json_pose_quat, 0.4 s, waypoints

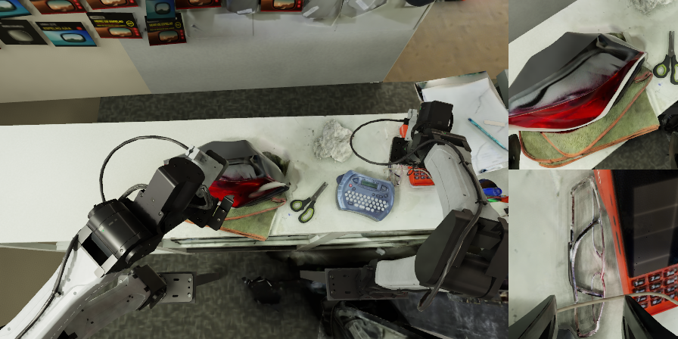R 332 -404 94, 25 -22 -94, -24 -96 16, 44. L 207 102 282, 49 -34 -80, -57 -82 -1, 98. Camera 45 4 890, 31 1 -95, -2 -100 -1
{"right": {"position": [0.332, -0.404, 0.094], "rotation": [0.096, 0.979, -0.110, 0.140], "gripper": 0.044}, "left": {"position": [0.207, 0.102, 0.282], "rotation": [0.092, 0.905, -0.286, 0.300], "gripper": 0.098}}

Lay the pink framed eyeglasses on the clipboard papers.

{"right": {"position": [0.344, -0.412, 0.019], "rotation": [0.097, 0.980, -0.105, 0.140], "gripper": 0.045}}
